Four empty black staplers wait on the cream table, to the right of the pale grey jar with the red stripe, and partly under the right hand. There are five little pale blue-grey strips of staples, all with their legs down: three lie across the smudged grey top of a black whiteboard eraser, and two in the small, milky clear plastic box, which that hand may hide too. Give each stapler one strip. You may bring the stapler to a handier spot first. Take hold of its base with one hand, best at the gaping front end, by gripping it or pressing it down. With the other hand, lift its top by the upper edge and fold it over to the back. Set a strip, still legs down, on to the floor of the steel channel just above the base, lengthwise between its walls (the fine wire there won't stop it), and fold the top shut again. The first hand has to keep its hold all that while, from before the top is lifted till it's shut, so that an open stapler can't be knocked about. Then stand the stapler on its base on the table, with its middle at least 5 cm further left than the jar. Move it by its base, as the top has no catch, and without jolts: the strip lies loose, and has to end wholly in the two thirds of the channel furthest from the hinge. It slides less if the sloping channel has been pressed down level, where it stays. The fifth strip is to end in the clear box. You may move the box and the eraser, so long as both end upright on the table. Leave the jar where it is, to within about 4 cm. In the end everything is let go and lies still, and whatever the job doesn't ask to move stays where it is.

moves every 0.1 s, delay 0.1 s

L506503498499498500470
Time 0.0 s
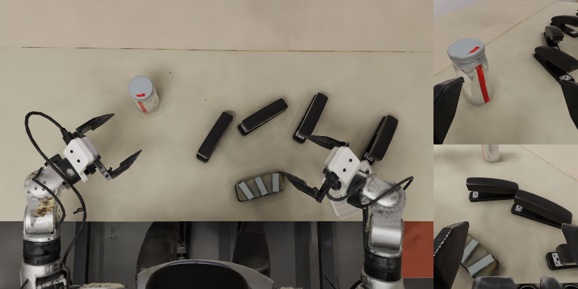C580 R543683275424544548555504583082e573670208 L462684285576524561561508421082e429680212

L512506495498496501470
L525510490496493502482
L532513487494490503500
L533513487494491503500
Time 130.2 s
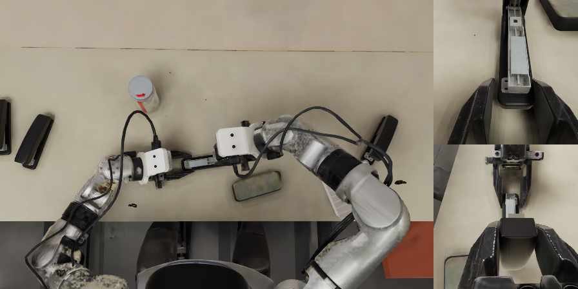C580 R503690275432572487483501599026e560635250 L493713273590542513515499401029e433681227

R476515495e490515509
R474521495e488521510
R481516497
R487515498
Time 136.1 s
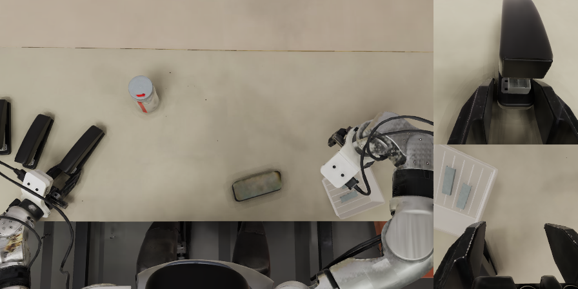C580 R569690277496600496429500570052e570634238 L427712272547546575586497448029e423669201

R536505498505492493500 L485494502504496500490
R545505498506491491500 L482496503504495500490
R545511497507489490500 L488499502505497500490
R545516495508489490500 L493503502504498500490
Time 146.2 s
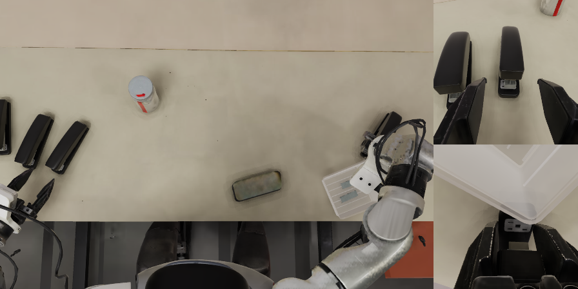C580 R592709283514597518416502555029e568646243 L418698266540543581590498456043e421660194

R480500506501503501490
R476500507501505501490
R468499506501507501490
R460499506501508502490
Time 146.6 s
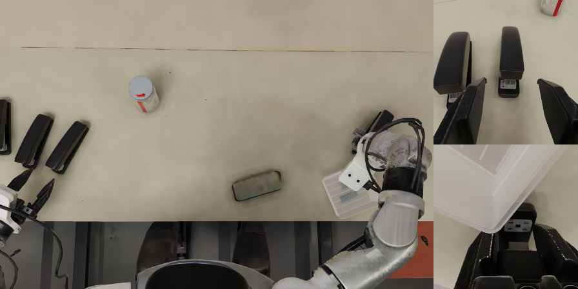C580 R586709284516597518418503557029e569645241 L418698266540543581590498456043e421660194

R469499504501506502490
R468499500501507502490
R467498496501509501490
R458498495501510502490
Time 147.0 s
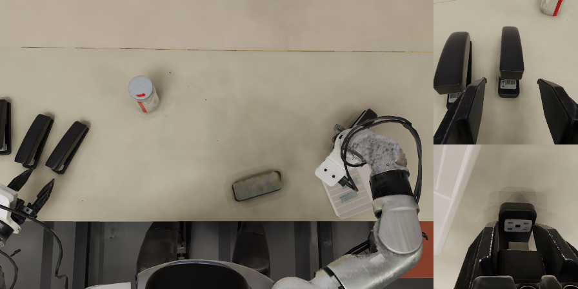C580 R575709285517597517423503564029e571645238 L418698266540543581590498456043e421660194

R468498498501507502490
R470498497501508501490
R465499495501509501490
R456499493501509502490
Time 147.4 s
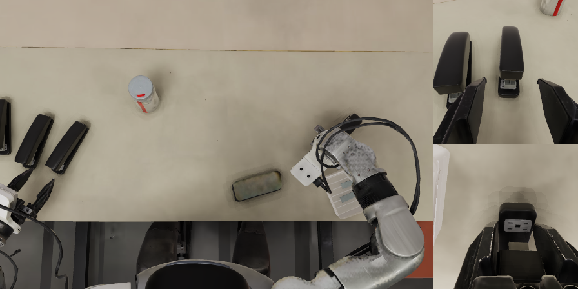C580 R564709284519597515430503571029e571645238 L418698266540543581590498456043e421660194

R467498496501507502490
R468497495501508502490
R465497495501509501490
R456497494502509502490e487516514
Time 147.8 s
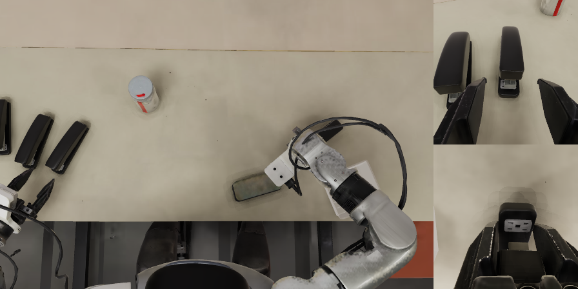C580 R553709282520597513437503577029e569648240 L418698266540543581590498456043e421660194

R469496497502507501490e490511511
R470495498503508501490
R467496497502509500490
R458497495502509501490
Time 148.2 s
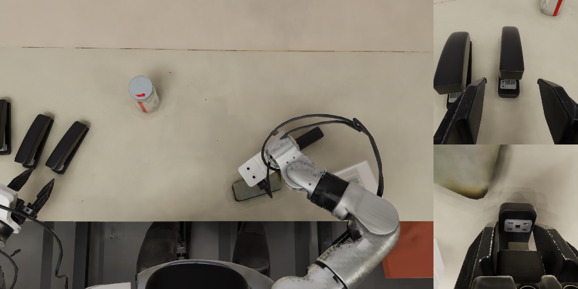C580 R540709279521597511445503583029e565652245 L418698266540543581590498456043e421660194

R473496497502507500490
R473496497502508500490e478497516
R467496496502508501490e470495519
R458498492501509501490
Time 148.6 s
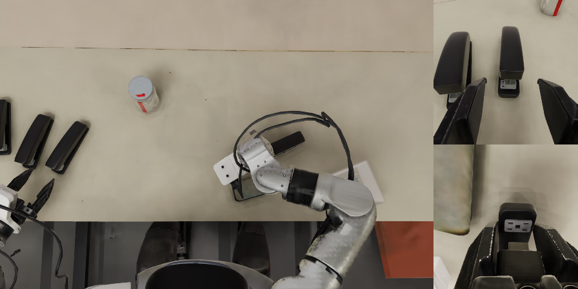C580 R528708278522597511452501588029e556654252 L418698266540543581590498456043e421660194

R475501492500508500490
R474499494500509501490
R468498494501510501490
R457498493501509502490e455496510
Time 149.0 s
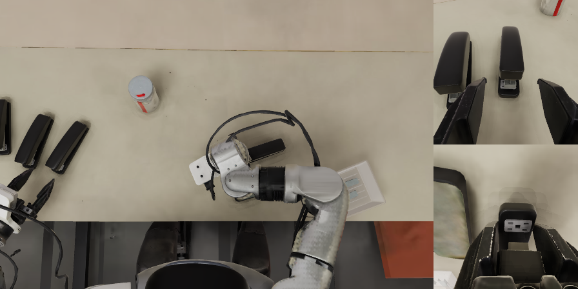C580 R520709276524597508461502592029e547654257 L418698266540543581590498456043e421660194

R473498496501508501490e468492506
R474499495500509500490
R468500492499510500490
R458499492500509501490
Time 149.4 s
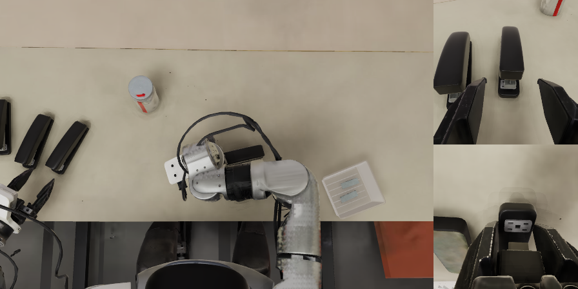C580 R505709274525597507469501595029e532653259 L418698266540543581590498456043e421660194

R475498497500508502490
R476499498500508502490
R471500496500508502490e469495491
R475506495500505501490e472498491
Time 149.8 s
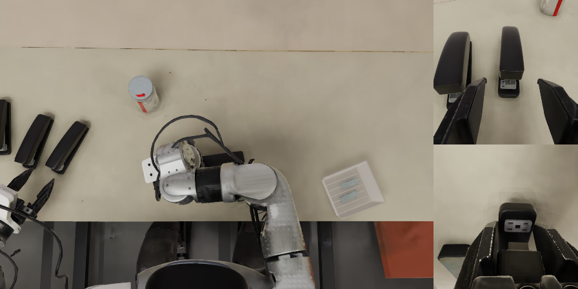C580 R495709272525597505478500598029e520654258 L418698266540543581590498456043e421660194

R488512497499504501490
R498513499
R497511498
R497506498
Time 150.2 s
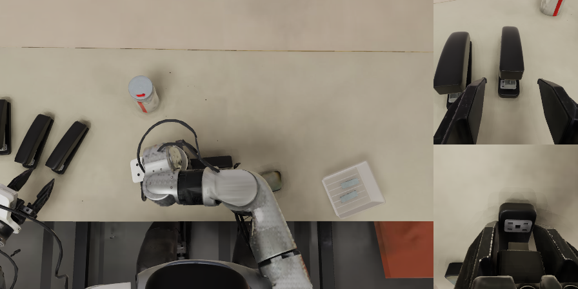C580 R490712272525597504483501598029e514655256 L418698266540543581590498456043e421660194

R497503498
R497501498500499501522
R497501498500499501522
R497501498500499501517
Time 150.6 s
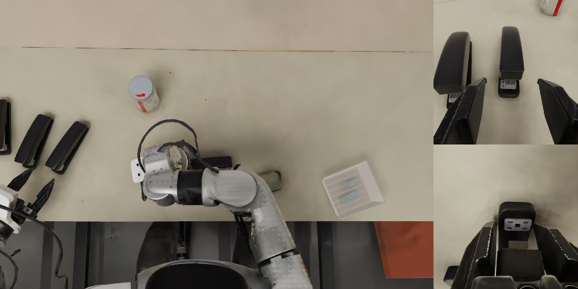C580 R490713272525597504483501598040e514656256 L418698266540543581590498456043e421660194

R497501497
R498494498
R498486498
R501476500499499505500
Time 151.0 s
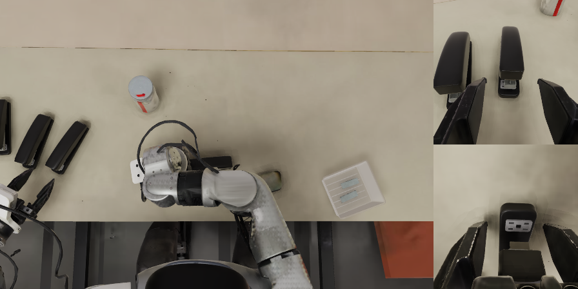C580 R490712272524597504482500598049e515655256 L418698266540543581590498456043e421660194

R504471500498500508500
R505469498496500512500e528476512 L507500496500503500509
R503470496496499514500e529478509 L513500492500506500509
R502478495495498516496 L525499487501511500505
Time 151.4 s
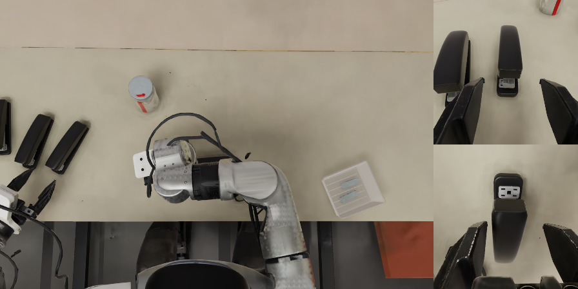C580 R493702273515599503483499599049e522649259 L419698266542543580589498455049e421660193

R498486495495498517500 L534499483502515500500
R496491496496498515500 L532499485502514500500
R495493497497498516500 L535499488502516500500
R496494499497498518500 L539500490501518500500
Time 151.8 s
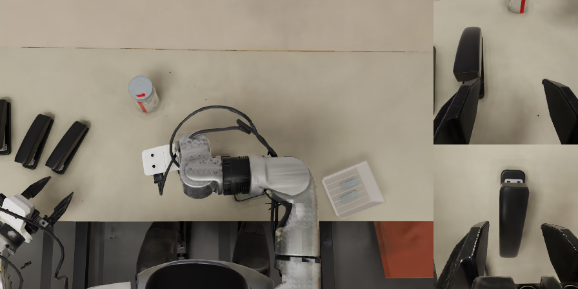C580 R494698272497600498483501599046e532648260 L428698261553542573581499442051e422659190

R496494499497499516500 L535502491501515500500
R494493500498498516500 L536502494500516499500
R494493500498498518500 L539502497500517499500
R496494500498499516500 L534503498499515499500
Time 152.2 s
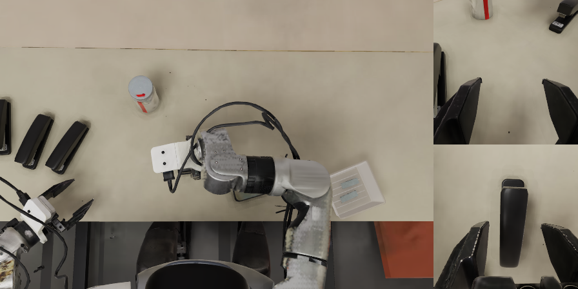C580 R494697272479598495483502599046e540652259 L441697258567540563569500427051e422659191

R495492500498498516500 L535503498499515499500
R495492500498498518500 L539504499499517499500
R496493500498499516500 L535503500499515499500
R495492500498498516500 L534504503498515499500
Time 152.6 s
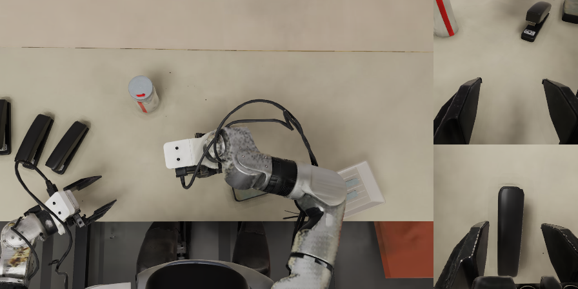C580 R494697273462592492484501599046e548657256 L453697259578539549553500415051e421661195

R495491500498498517500 L536504506498516499500
R497492501498499516500 L534504506498515499500
R496491501499499515500 L530506505497513499500
R496492501499499513500 L526506507497512500500
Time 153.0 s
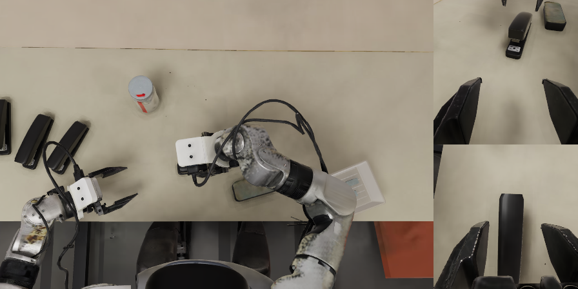C580 R494696273447584489483502599046e553661252 L464697263586538535538500408051e420664204

R497493501499499512500 L523505508498511500500
R497493501499499510500 L518507506497508500500
R498493500500499508500 L514507504497506500500
R498494499500499506500 L511505502498505500500
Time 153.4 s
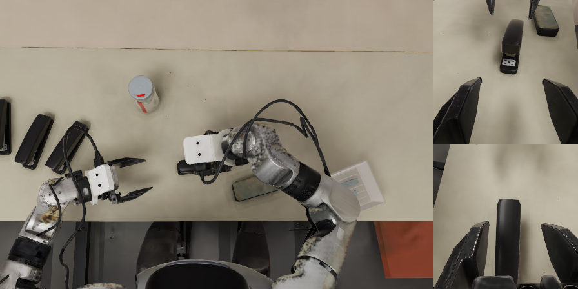C580 R493695273438578489483501599046e555664250 L471697266589537526528500404051e421668211

R499495499499500505500 L509504502498504501500
R498495499499499505500 L508503503499504501500
R499495500499500505500 L508502504499504500500
R499495499500499505500 L508502504499504500500
